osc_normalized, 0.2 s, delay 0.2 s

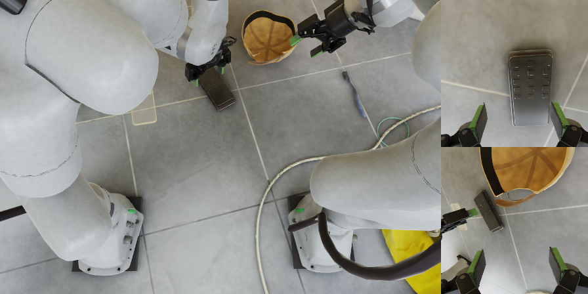R 470 -253 182, -1 57 -82, -1 -82 -57, 87. L 442 25 70, 1 2 -100, 50 -87 -1, 87. Camera -118 23 920, 35 -4 -94, -1 -100 4

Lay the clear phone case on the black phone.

[0.000, 0.000, 0.000, 0.000, 0.000, 0.000, -1.00, -0.047, 0.180, 0.029, 0.000, 0.007, -0.064, 0.30]
